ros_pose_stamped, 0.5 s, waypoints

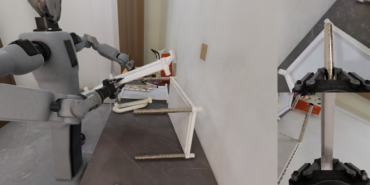R 400 -149 389, 48 88 7, -39 14 91, 21. L 500 482 144, 71 -7 -71, -56 -66 -50, 21. Camera 514 -856 646, -5 91 -41, 100 6 0
right_pose: {position: {x: 0.4004, y: -0.1494, z: 0.3887}, orientation: {x: 0.028, y: 0.681, z: 0.656, w: 0.323}}
right_gripper: {position: 0.0213}
left_pose: {position: {x: 0.4999, y: 0.4819, z: 0.1437}, orientation: {x: -0.837, y: 0.389, z: -0.362, w: 0.127}}
left_gripper: {position: 0.0211}

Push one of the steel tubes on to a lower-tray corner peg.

right_pose: {position: {x: 0.4004, y: -0.1494, z: 0.3886}, orientation: {x: 0.028, y: 0.681, z: 0.656, w: 0.324}}
right_gripper: {position: 0.0000}
left_pose: {position: {x: 0.5586, y: 0.4531, z: 0.1784}, orientation: {x: -0.699, y: 0.596, z: -0.317, w: 0.235}}
left_gripper: {position: 0.0000}
